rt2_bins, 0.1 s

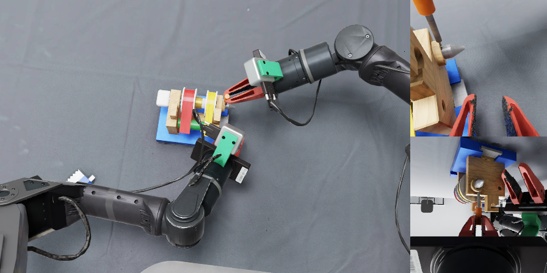R 467 16 125, -31 87 -38, -94 -34 -1, 9. L 407 4 50, 77 -32 -55, -39 -92 0, 23. Camera 206 41 921, 22 2 -97, 9 -100 0

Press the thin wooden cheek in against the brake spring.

0 128 128 128 128 128 128 255 128 129 128 128 128 129 197
